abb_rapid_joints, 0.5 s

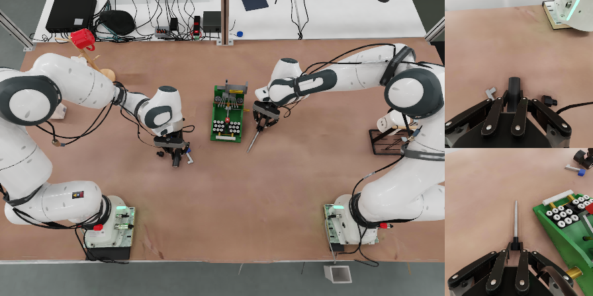R joints -3 41 37 -115 -1 134 -120, 410 -166 19, -39 22 -89, 49 87 0, 24. L joints 8 29 -45 -138 8 133 142, 253 246 24, -49 5 -87, 10 100 0, 32. Camera -88 20 1054, 35 1 -94, 0 -100 -1
T_ROB_R: MoveAbsJ [-3.0,40.6,36.7,-114.6,-1.0,134.3,-120.3], vmax, fine, tool0;
T_ROB_R: g_MoveTo 24.4;
T_ROB_L: MoveAbsJ [8.0,29.5,-44.9,-137.6,8.0,133.0,141.8], vmax, fine, tool0;
T_ROB_L: g_MoveTo 32.2;

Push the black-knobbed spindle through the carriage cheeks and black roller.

T_ROB_R: MoveAbsJ [-9.2,29.9,38.7,-117.8,8.9,133.2,-109.4], vmax, fine, tool0;
T_ROB_R: g_MoveTo 0.0;
T_ROB_L: MoveAbsJ [11.8,21.1,-51.0,-133.6,-1.4,126.5,136.9], vmax, fine, tool0;
T_ROB_L: g_MoveTo 0.4;
